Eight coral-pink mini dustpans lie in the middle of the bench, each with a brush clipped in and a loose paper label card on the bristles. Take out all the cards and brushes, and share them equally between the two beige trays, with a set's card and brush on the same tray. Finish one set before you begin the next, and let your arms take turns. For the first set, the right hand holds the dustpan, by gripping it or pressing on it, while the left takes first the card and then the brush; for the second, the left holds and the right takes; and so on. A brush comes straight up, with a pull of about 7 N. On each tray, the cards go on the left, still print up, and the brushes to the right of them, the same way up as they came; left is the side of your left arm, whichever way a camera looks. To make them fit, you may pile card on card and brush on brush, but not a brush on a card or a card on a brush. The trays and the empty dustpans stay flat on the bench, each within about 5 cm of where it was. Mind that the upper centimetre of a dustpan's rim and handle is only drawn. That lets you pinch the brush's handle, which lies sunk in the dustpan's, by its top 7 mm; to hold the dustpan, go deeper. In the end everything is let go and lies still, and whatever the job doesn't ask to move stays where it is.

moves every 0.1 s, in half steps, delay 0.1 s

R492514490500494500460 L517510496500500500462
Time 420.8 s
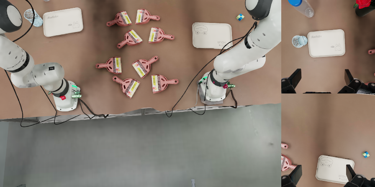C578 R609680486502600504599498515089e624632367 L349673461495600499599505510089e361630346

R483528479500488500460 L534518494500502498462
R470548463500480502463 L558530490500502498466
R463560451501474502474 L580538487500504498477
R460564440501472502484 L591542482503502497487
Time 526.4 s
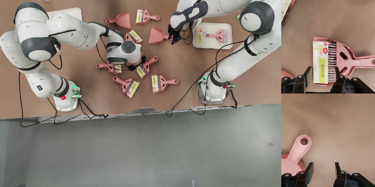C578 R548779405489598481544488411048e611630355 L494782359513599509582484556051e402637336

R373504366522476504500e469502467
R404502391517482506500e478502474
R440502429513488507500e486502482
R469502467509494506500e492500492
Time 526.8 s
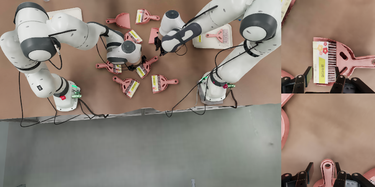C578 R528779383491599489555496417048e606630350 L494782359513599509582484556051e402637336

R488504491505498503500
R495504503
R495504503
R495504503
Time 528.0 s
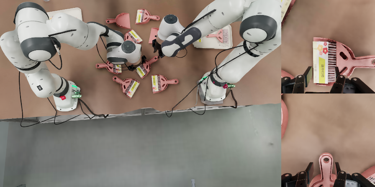C578 R526779381489599492557499418048e605630349 L494782359513599509582484556051e402637336

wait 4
R500514500 L498514500
R499532498 L497528497
R499548496 L497542497
R500556494 L497550495
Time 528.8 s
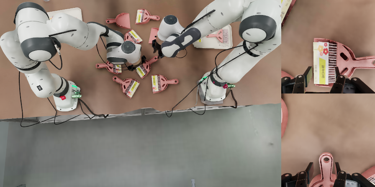C578 R526781381489599492557500418048e604630350 L493782359513599509582484556051e403638336

R499554496 L500550494
R499540498 L501540496
R498532500 L503528497
R496526501 L504520499
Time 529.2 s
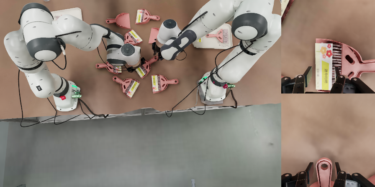C578 R526787380489599492556500417048e599633353 L492788358512599509582485556051e406640337

R494524500 L506514500
R494524500 L506514500
R494522500 L506514500
R493522502 L506514500
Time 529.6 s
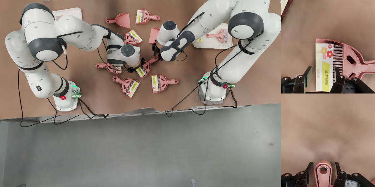C578 R526790380489599493556500417048e596634355 L492789358513599509582484556051e407640337

R493520502 L506512500
R493516502 L506512500
R493512502 L506510500
R493508502 L506510500
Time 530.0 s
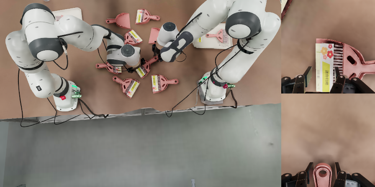C578 R526793380489599493556500417048e595635356 L492790358513599509582484556051e407641337

R493506504 L506506500
R493504504 L506504501
R495504503 L506500501
R498504501 L505498503
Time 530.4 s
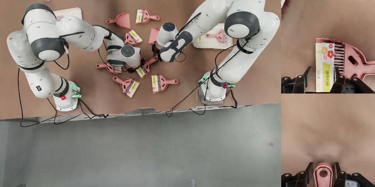C578 R526793380489599492556500417048e594635356 L492791358513599509582484556051e408641338

L504498501
hold
hold
hold
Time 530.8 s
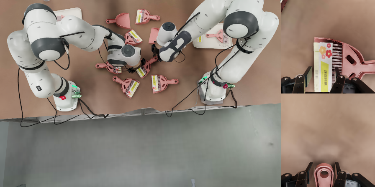C578 R526793380489599492557499418048e593636357 L493791358513599509581484556051e408641338

hold
L498506501
L498512501
L498514501
R501498502502500500460 L500518500
R502498500502500500460 L504518501
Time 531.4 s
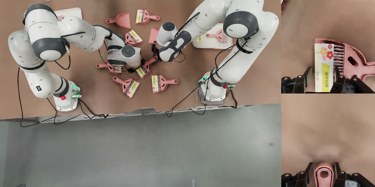C578 R525793380489599492557499418046e593636357 L492792358512599509582485556051e409642338

R502498500500500500460 L506516500
R502498499500500500467 L506510500
R502498499500500500476 L504506499
R502498499500500500476 L504504499
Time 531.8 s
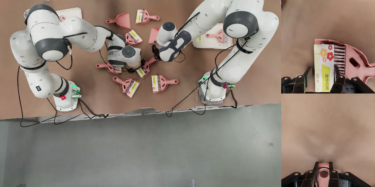C578 R525793380489599492557500418024e593636357 L492794359512599509582485556051e410643338

R502498499500500500476 L504504499
L504504499
L504504499
L504504499
L502504499
hold
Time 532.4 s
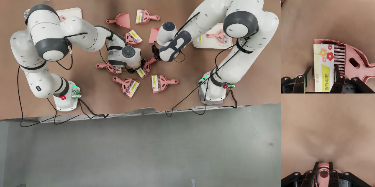C578 R525793380489599492557500418024e594636357 L493794359513599509581484556051e410643339

hold
hold
hold
hold
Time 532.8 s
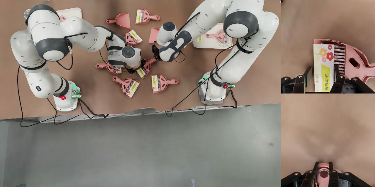C578 R526793380489599492557500418024e594636357 L493794358513599509581484556051e410643339

hold
L498502500500502502460
L498502500500502502460
L496502499500502502460
L494502499500502502460
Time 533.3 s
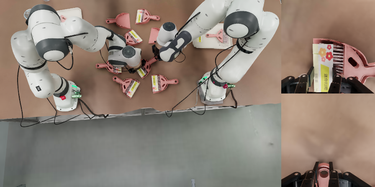C578 R526793380489599492557500418024e594636357 L494794359514599509581484556040e411643339

L494502499500502502460
L494500499500502502460
L494480499
L494460500
L482434506
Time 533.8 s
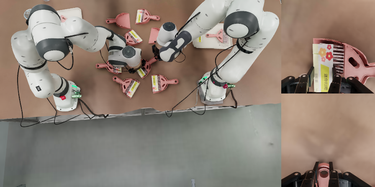C578 R526793380489599492557500418024e594636357 L494794358513599509582484555040e410643339

L471408515
L462392521
L434404533501502502490
L410424539
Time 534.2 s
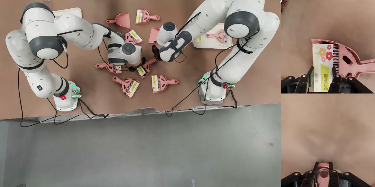C578 R526793380488599492557500418024e594635356 L493787360514599508582484554040e405640339

R501504502 L393444541501504504490
R501504502 L386460543499504504490
R501504502 L386466543499504504490
R501504502 L390468542500504502490
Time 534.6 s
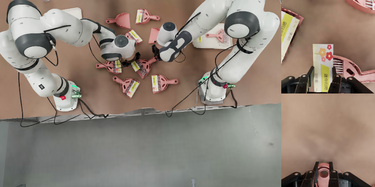C578 R525793380488599492557500418024e594635356 L482782367512599507584486553039e397635337

R501504502 L395468541502506500490
R501504502 L397470540
R501504502 L401470541502506499490
R500504500 L400470543
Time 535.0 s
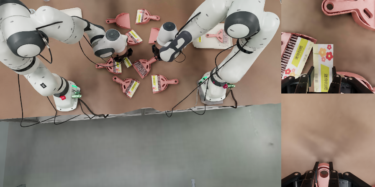C578 R526793380488599492557500418024e594635356 L468782374509599506586489550039e391632336

R500504500 L400470545502504499490
L402472545503504497490
L401472547503504497490
L399474547503504497490
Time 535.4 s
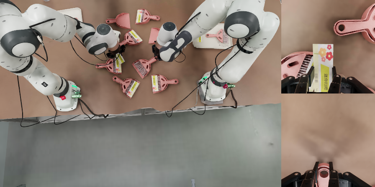C578 R526793380488599492557500418024e594635356 L453781382508600505588491547039e385630335

L402474545503504497490
L402474545503504497490
L404474546503504497490
L404474544505504497490
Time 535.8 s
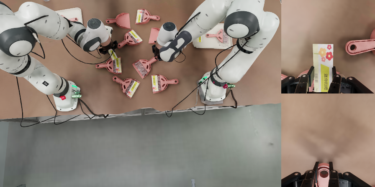C578 R526793380489599492557500418024e594636357 L440781389507600504589492545039e381629334

L404474544503504497490
L405476542503504497490
L407476540503504497490
L406476538502504499490
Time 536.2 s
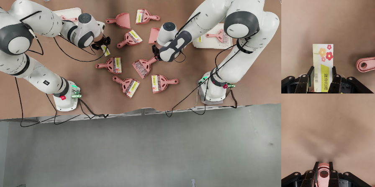C578 R526793380489599492557500417024e594636357 L429781396506600504590492543039e378628334

L408476538502504499490
L408476536500506498490
L408478536
L407478534499506498490
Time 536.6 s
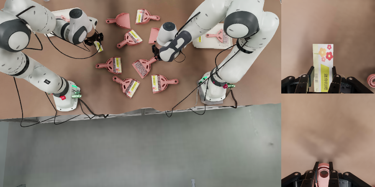C578 R526793380489599492556500417024e594636357 L416781404506600505591493540039e374628335

L409478532
L413478532498504500490
L417476534
L418476537498504500490
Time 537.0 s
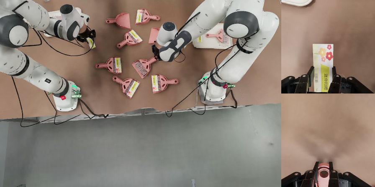C578 R525793380489599492557500418023e594636357 L402781411505600505592494538039e372628337

L417478541498506500490
L415480542498506500490
L414484544496506499490
L414486544496506499490
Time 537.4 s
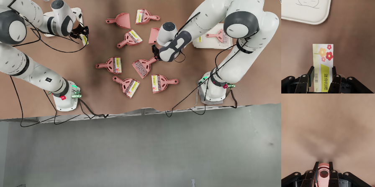C578 R525793380489599492557500418023e594636357 L389780417504600505593494535039e369628338

L416490545496506499490
L418492547496506499490
L420492546496506499490
L422492548496506499490
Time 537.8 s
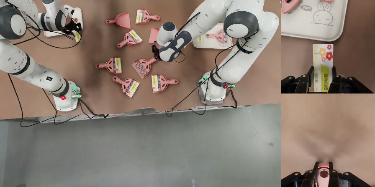C578 R525793380489599492557500418023e594636357 L376779424503600504595496532039e367629341

L422492548496504499490
L422492548497504497490
L422492548495504497490
L422492548495504497490
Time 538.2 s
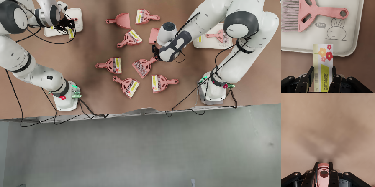C578 R525793380489599492557500418023e594636357 L361779432501600503596498529039e366631347

L422492548497504497490
L424492549497504497490
L424492549497504495490
L423492551497504495490
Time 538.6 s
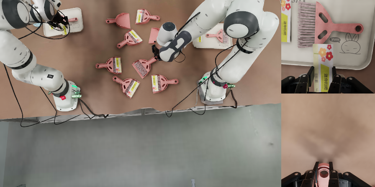C578 R525793380489599492557500418023e594636357 L350779438500600503597500526039e365633352

L421490550497504495490
L421490552497504495490
L423490552497504495490
L423490552497504495490
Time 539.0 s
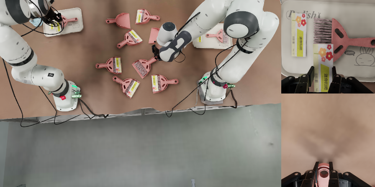C578 R525793380489599492557500418023e594636357 L335779446499600502597501523039e363637359

L423492552497504495490
L423496552497504495490
L425502553497504495490
L442526543497502495490
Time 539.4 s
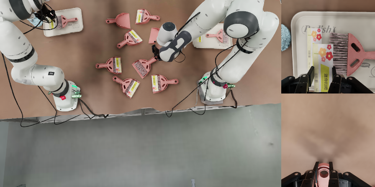C578 R525793380489599492557500418023e594636357 L324780452497600501598502521039e360640365

L460548535498502493490
L484556523500500494490
L499554518500500492490
L506534518504500493490
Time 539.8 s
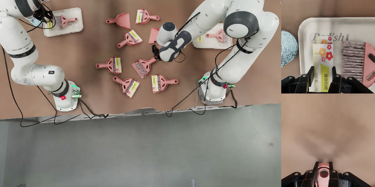C578 R525793380489599492557500418023e594636357 L317789455497600497598503519039e358647373

L506516518506498493490
L502498517508498494490
L502488515508498494490
L502486515507498496514
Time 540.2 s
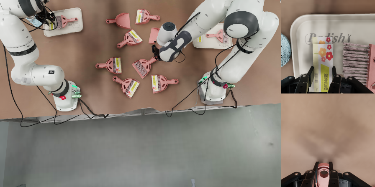C578 R525793380489599492557500418023e594636357 L317793455498600497598503519039e358650376

L503486513505498495511
L503486513505498495511
L503486511505498495500
L503488505
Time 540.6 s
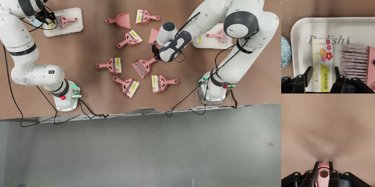C578 R525793380489599492557500418023e594636357 L317792457499600498598502519050e358650376

L502490500
L503492497
L505492497
L505494497
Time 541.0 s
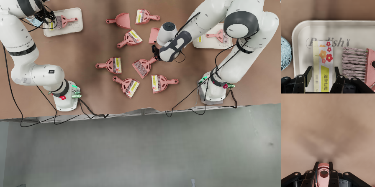C578 R525793380489599492557500418023e594636357 L317792457500600500598500520050e357650376

L503496495
L502498492
L502488492
L502476492
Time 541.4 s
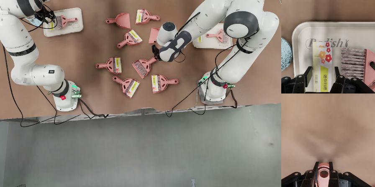C578 R525793380489599492557500418023e594636357 L317791458500600500598500520050e357649375

L502448492
L500430492
L499422487
L498442483
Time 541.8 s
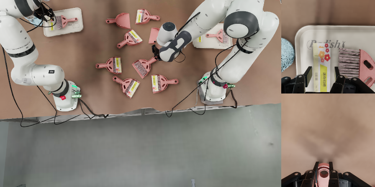C578 R525793380489599492557500418023e594636357 L318785459501600503598499520050e357647373

L497450481493500502500
L497462479493500504500
L497466481491498504500
L497468481491498504500
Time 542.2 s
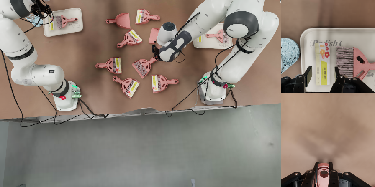C578 R525793380489599492557500418023e594636357 L318777459502600503598498519050e357643368

L496472483493498504500
L496474484493496504500
L496480484493496504500
L496480483492496506500
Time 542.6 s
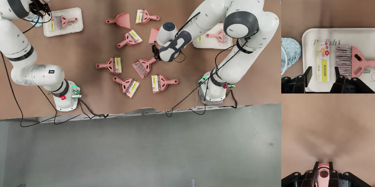C578 R525793380489599492557500418023e594636357 L318773459502600504598497518050e357641366

L496480483490496506500
L498484483490496506500
L498488485493496504500
L495492486493498504500
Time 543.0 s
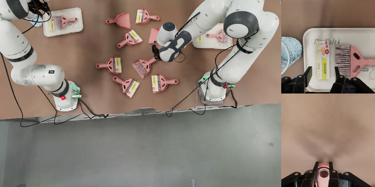C578 R526793380489599492557500418023e594636357 L318770459502600503598497518050e357640364

L493496486493498504500
L494498484493498504500
L494498484493498504500
L495498488493496504500
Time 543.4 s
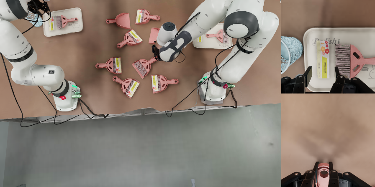C578 R526793380489599492557500418023e594636357 L318770458502600502598498518050e357640364

L498498493495498503500
hold
hold
hold
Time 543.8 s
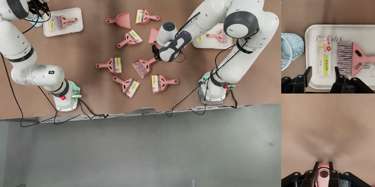C578 R526793380489599492557500418023e594636357 L318770457500600500598500519050e358640364

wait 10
L503504503e501502502
L513504505500496500500e505502503
L528506511502494500500e511502505
L547508518502490499500e517504506
L568512524502486499500e525504508
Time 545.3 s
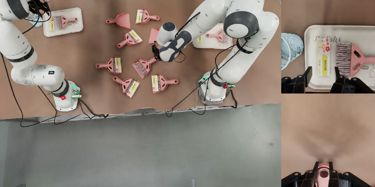C578 R526793380489599492557500418023e594636357 L319769457500600500598500521050e359640364

L585516530505480497500e532506510
L601520532505476495500e540508512
L615524534507472496500e546508514
L627528535508468494500e552510513
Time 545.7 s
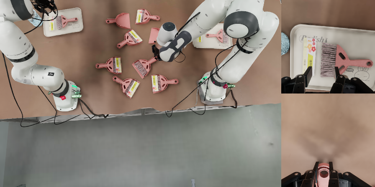C578 R526793380489599492557500418023e594636357 L333770461501600500596499529050e363640365

L640530534510466494500e559512511
L651532530510462494500e566512509
L659532524510460494500e571512504
L667532516510456494500e575512498
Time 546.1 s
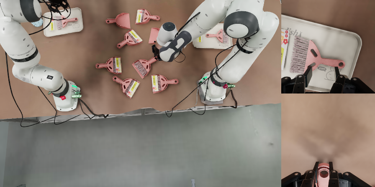C578 R526793380489599492557500418023e594636357 L355772465504600502590495543050e372641365

L674532507510454494500e578512493
L680532499510450492500e582512488
L682530489510448492500e584512480
L685530479508446492500e585512474
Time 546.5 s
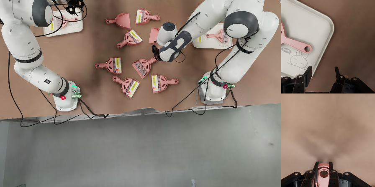C578 R526793380489599492557500418023e594636357 L385775465507600504579492561050e383642364

L684528468508446492500e587512467
L684528458509444490500e587514460
L681526447509444490500e587514452
L675524437507442489500e584514445
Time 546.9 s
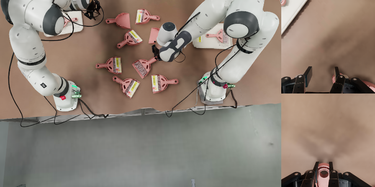C578 R526793380489599492557500418023e594636357 L421778457512599507558487581050e397644357

L669522428507442489500e580514438
L661520419507442487500e576514431
L654518414507440487500e571514423
L644516405507440487500e566514418
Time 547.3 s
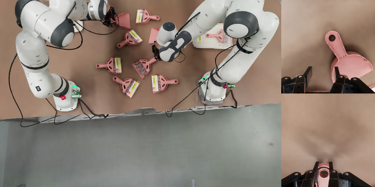C578 R526793380489599492557500418023e594636357 L447780445515598510536485592050e407645349

L635514400508442485500e561514414
L626510396506442485500e554514411
L614508395506444485500e547514407
L603506394506444485500e540514407
